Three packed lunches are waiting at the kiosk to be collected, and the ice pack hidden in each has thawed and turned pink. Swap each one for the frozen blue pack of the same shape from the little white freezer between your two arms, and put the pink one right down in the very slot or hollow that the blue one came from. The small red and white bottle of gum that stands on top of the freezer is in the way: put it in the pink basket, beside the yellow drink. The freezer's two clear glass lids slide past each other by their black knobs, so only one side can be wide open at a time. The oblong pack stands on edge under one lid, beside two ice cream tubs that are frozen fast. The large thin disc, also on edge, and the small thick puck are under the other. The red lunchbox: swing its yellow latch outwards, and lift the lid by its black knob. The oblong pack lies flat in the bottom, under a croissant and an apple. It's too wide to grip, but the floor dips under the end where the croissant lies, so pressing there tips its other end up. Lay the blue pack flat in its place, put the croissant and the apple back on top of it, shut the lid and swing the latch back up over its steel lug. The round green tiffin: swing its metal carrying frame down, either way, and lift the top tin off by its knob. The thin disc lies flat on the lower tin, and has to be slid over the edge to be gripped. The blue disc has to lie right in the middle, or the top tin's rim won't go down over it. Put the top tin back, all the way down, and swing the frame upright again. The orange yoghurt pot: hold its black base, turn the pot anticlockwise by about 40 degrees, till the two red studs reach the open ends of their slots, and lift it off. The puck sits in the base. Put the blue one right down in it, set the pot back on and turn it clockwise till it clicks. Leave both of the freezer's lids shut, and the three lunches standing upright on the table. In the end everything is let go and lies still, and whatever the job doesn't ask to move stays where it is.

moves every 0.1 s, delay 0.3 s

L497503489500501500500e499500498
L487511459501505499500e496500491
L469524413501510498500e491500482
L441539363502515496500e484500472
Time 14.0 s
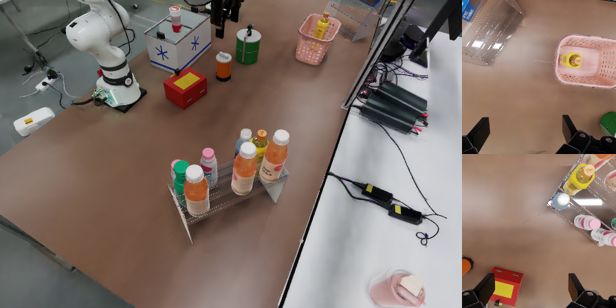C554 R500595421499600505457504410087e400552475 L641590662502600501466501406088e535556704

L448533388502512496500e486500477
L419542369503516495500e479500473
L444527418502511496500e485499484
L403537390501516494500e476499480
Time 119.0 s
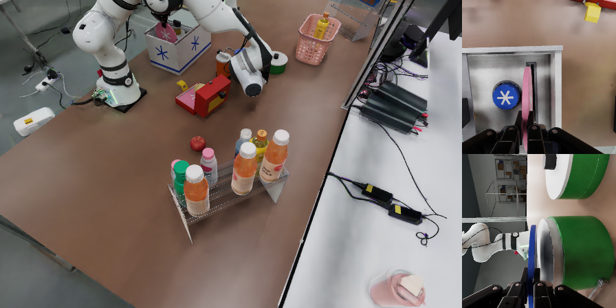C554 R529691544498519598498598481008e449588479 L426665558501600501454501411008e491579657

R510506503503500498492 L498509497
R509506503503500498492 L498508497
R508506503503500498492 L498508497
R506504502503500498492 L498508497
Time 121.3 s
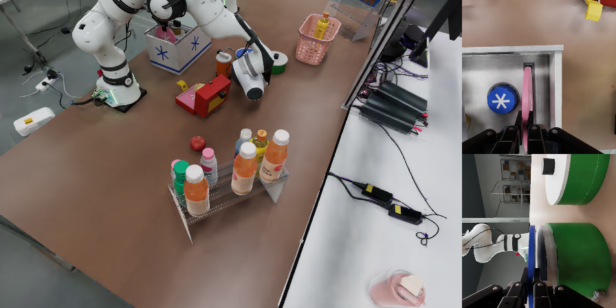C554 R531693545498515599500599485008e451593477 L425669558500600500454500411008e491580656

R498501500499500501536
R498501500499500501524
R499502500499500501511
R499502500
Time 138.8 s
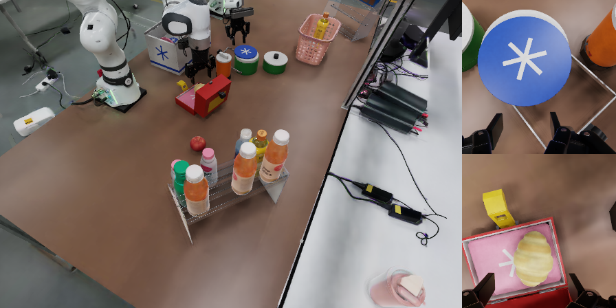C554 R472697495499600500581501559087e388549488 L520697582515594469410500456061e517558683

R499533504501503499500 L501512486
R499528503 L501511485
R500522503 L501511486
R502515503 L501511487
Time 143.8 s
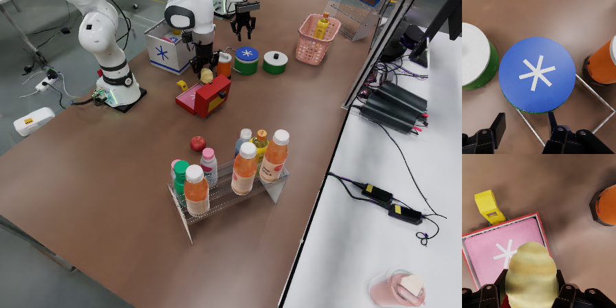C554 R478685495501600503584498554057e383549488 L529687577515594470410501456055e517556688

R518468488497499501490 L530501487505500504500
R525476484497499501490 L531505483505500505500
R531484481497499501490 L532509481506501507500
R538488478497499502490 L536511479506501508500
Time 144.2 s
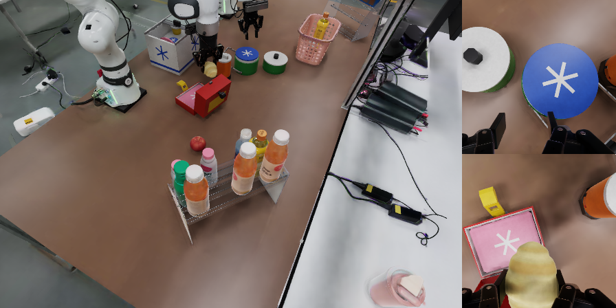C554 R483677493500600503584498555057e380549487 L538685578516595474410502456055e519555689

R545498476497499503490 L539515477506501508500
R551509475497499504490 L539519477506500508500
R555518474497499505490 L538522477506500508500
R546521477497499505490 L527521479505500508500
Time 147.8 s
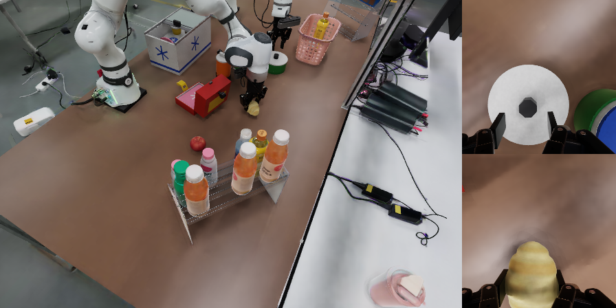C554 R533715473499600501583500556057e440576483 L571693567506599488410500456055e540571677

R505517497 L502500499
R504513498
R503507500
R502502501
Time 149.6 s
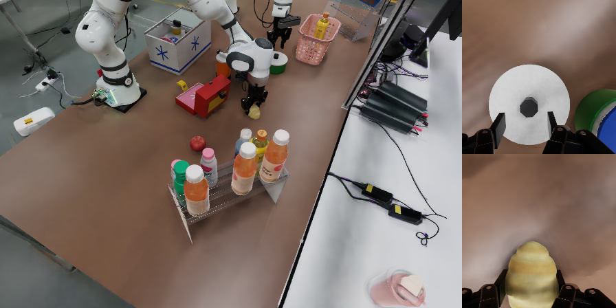C554 R535720472499600500583500556060e443580483 L572693567506599488410500456055e540571677

R502493500
R502492500
R500494500
R497495500
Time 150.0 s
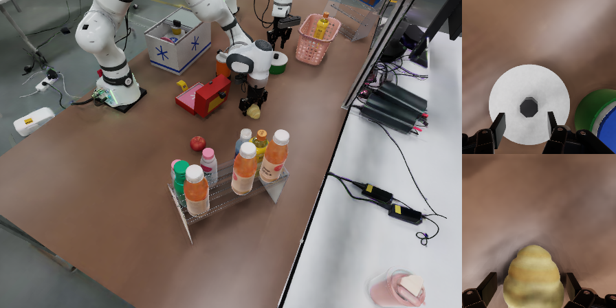C554 R535722472499600500583501556083e444581483 L572693567506599488410500456055e540571677

R496496500
R495496500
R495496500
R496487500 L500506498
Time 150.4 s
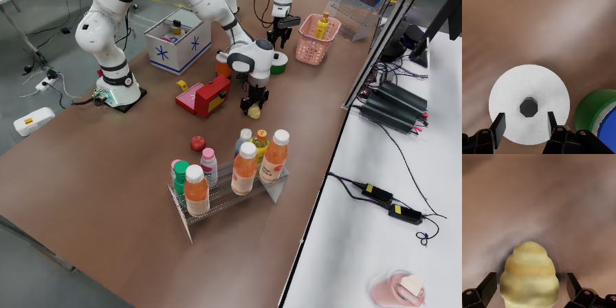C554 R536721472499600500583500556083e444580483 L572693567506599488410500456055e540571677

R496478500 L500510498500499500500
R497479500 L500510497
R496478499 L500516496
R495482499 L501519495
R494485499 L501521494
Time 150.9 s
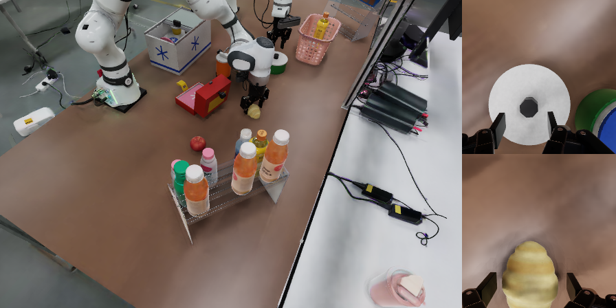C554 R536718472499600501583501556083e443579483 L572694567506599488410500456055e540571676

R494488498 L502521494
R494490498 L502519494
R494491498 L503516493
R494491497 L504515493
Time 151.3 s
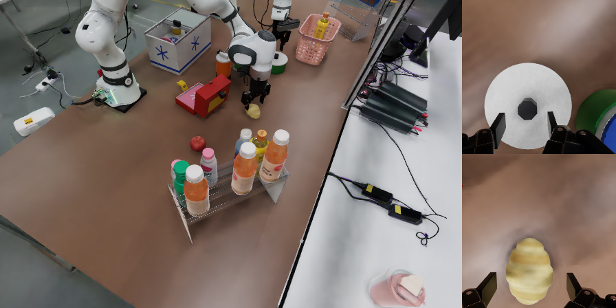C554 R536712473499600501583500556083e440576484 L571698567506599488410500456055e541572675

R494491497 L504514492
R495492497 L505512492
R495495497 L505510492
R495498497 L505507492
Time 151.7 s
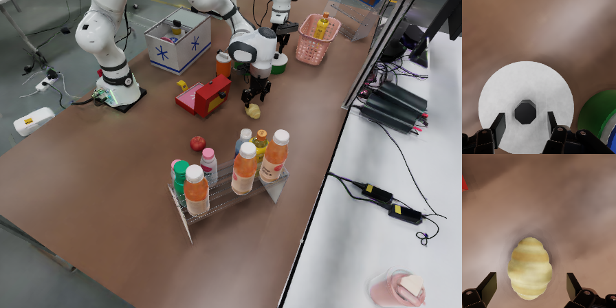C554 R536709473499600502583500556083e439575484 L571701567505599488410499456055e541574674

R494500496 L505505491
R494500496 L505505491
R495500496 L505505491
R498499497 L503505493
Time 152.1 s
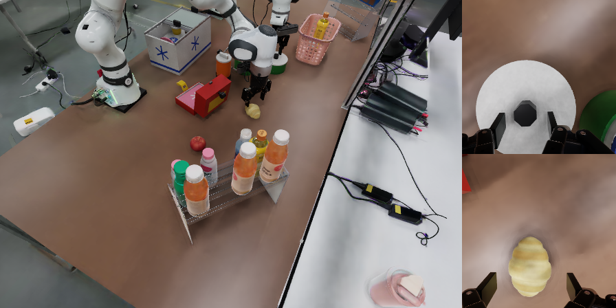C554 R536708473499600502583500556083e438574484 L571703567505599488410499456055e542575673

R499499498 L502504495
L501502497
hold
R502501499 L499498501
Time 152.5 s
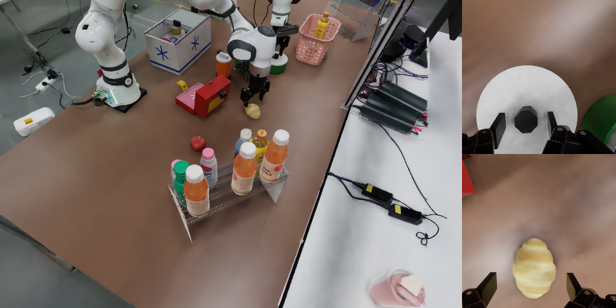C554 R534708472498600502583501556083e438574484 L572704565506599487411500455055e543576672

R502501499 L499498502
R502501500 L498498503
R502501500 L498498503
R502501500 L498498503
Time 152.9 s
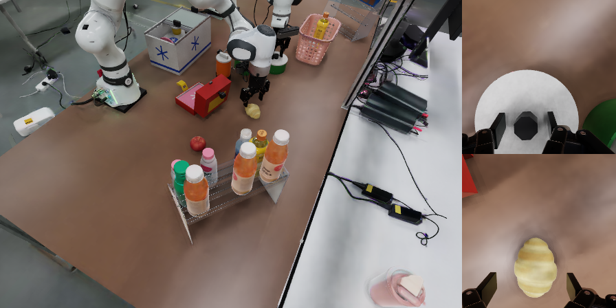C554 R534708472498600501583501556083e438573484 L573704565506599487411500455055e543577672

L499498502
L499498502
L500498502
L500498502
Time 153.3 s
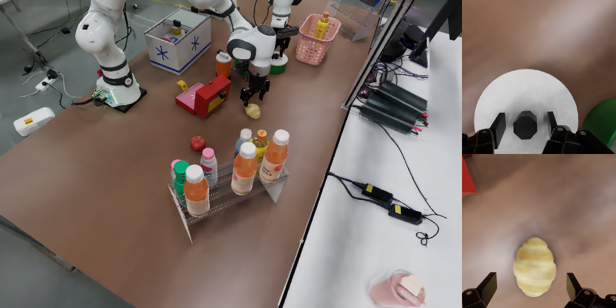C554 R535707472499600500583501556083e438573484 L572704565506599488411500455055e543577672

L500498502
L500498502500499500460
L500498502500499500460
L500498502500499500460
L500498502500500500464
L500499502500500500473
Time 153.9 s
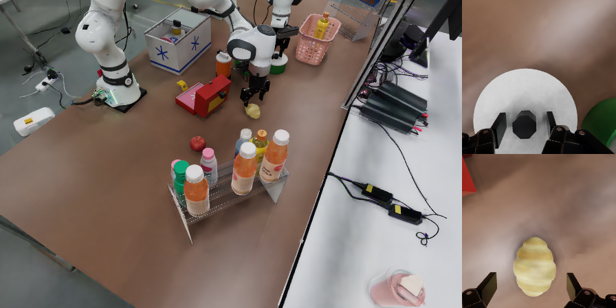C554 R535707472499600500583501556083e438573484 L572704565506599488411500455044e543577672

L500499502500500500473
L500499502500500500473
hold
hold
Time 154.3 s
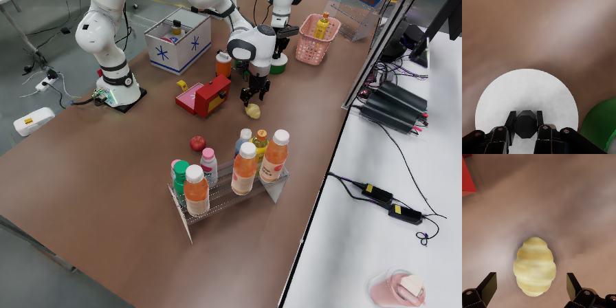C554 R535707472499600500583501556083e438573484 L572704565506599488411500455028e543577672

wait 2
R494498514505499505500 L500492501
R488494527511497509500 L500485500
R489494528511497509500 L500484499
R491493534514496510500 L498470497
R492495535516496510500 L496459496
R491497536518495511500 L494452495
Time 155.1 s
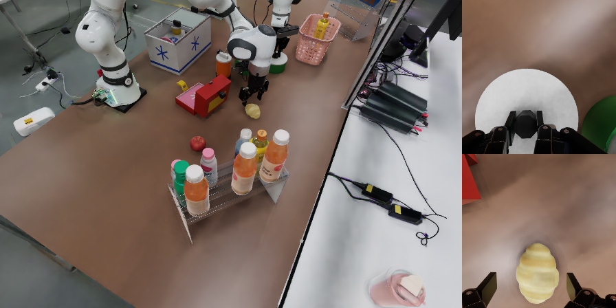C554 R531708476493600503582504557083e438573484 L572703566506599489411501455028e542576673

R492499538519495511500 L492447496
R492501540519495512500 L491445496
R493501540519495511500 L491448496
R493501542520495512500 L483453495
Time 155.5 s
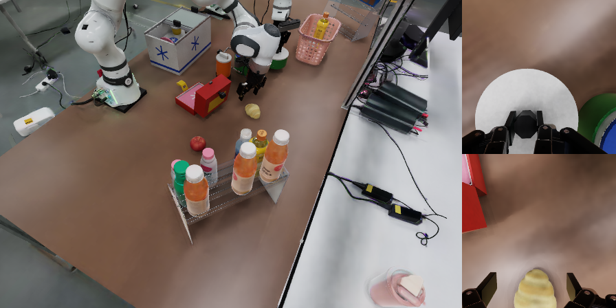C554 R527707484482598512580507560083e439575483 L572692566507599489411501454028e540571676

R493500544521495512500 L474458493499502502490
R494499541520496511500 L471466492499503502490
R495498541521496511500 L463478490498503502490
R494497542521496511500 L457488489498502502490
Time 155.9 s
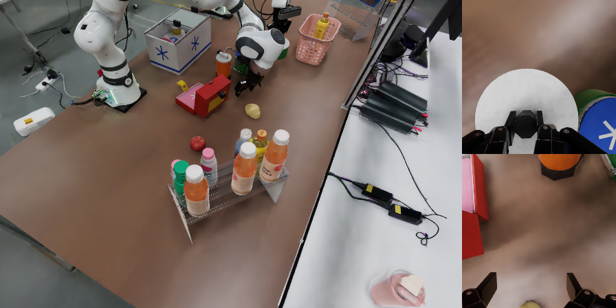C554 R522708493469592523576510564083e442579482 L568678566508599489412502453028e535566680

R495496541521496511500 L454495489
R495496542521496511500 L451498487
R495495543522496511500 L451498486497499501490
R495495542522497510500e517533484 L454497485497499501490
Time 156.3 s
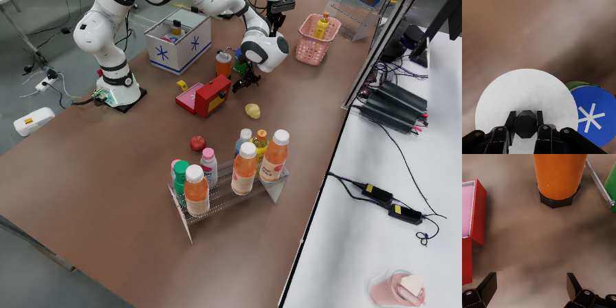C554 R517710503457585532572511568083e447585481 L557675565507599490411502455028e531563681

R495494543522497510500e517535484 L455497484496500500490
R496493541522497510500 L459496484496500500490
R497491537521498509500 L464496484496500500490
R500490532519499508500 L472495485497500499490
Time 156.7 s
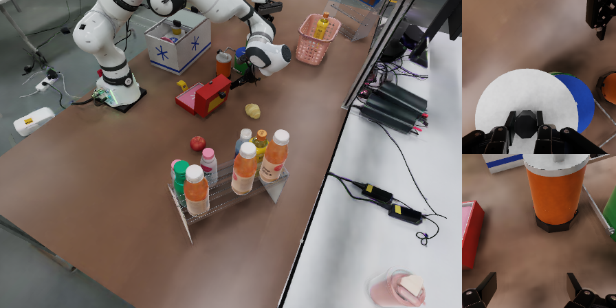C554 R514711511448576539569510572083e450591480 L543676564506599491411501455028e528563680

R501489530518499507500 L484494486497500499490
R501488528517499506500 L493493487496500499490
R502487527516499505500 L499493488496500499490
R502487524516500505500 L502493489497500499490
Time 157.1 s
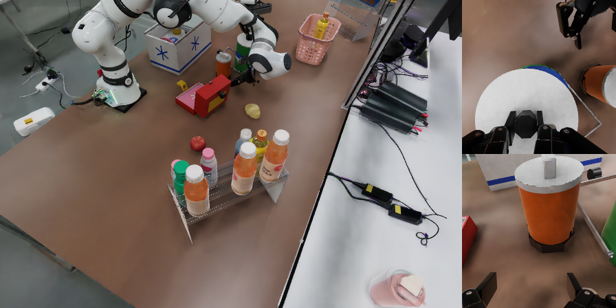C554 R510713519440566545566509575083e454599478 L532678563505599491411500455028e525562679

R503487522515500504500 L502493489497500499490
R503487521515500504500 L502493489497500499490
R503486521514500503500 L502493489497500499490
R503486521514500503500 L502494491
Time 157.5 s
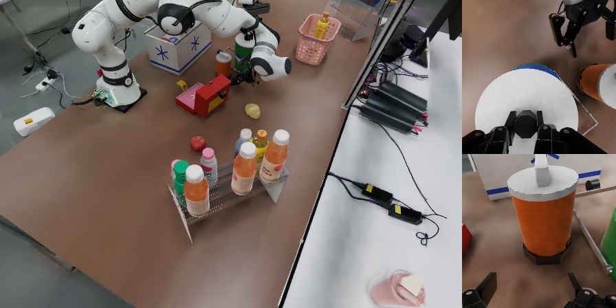C554 R508713523435560547564509577083e456604478 L531678562505599491411500455028e524562678

R504486519513501503500e503516490 L501496494
R505485516512501502500e502513490 L501498496
R506485512511502501500 L500500497
R506485508510502501500
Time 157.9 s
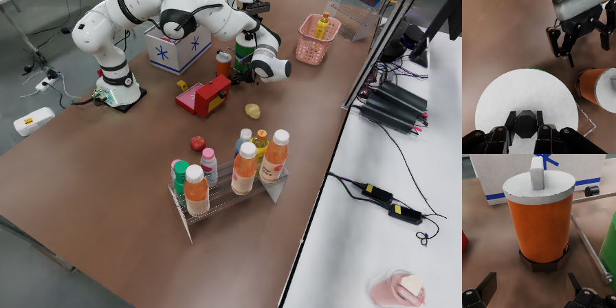C554 R507714526432555549562507578083e457607478 L531676560506599488411500455028e524562678

R505485507509501501500
R505485507509501501500
R505487507508501500500
R504492505506501500500
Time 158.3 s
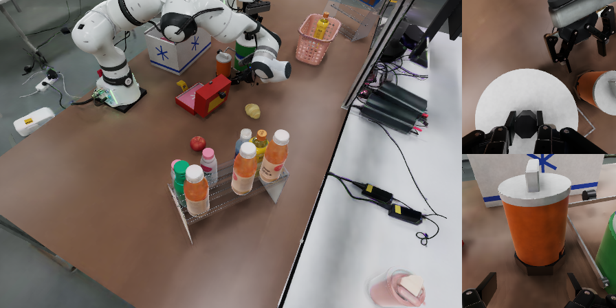C554 R507713528432553551563505578083e457609477 L531675559507599487411500455028e524562678

R502496504504501500500
R500499503
R499501503
R499501502
